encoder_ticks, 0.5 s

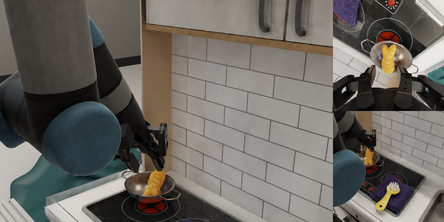R joints -182 -73 158 -205 -84 144, 372 147 79, 50 9 -86, -52 82 -22, 40. Camera -17 -364 392, 62 72 -32, 76 -65 0
-21,1216,3847,-285,1090,3689,40

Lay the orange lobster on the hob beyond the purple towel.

-18,1228,3848,-295,1089,3693,40
